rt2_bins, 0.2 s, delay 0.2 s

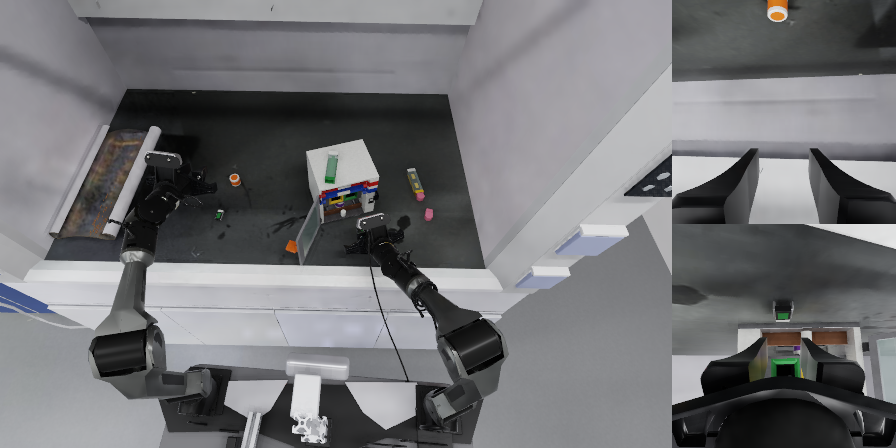R 421 -98 49, 75 31 -58, -37 93 2, 29. L 469 337 225, 91 -10 -41, 10 99 0, 37. Camera -86 -37 940, 51 2 -86, 6 -100 1

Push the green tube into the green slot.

0 134 139 155 131 130 133 138 128 128 128 128 128 128 143
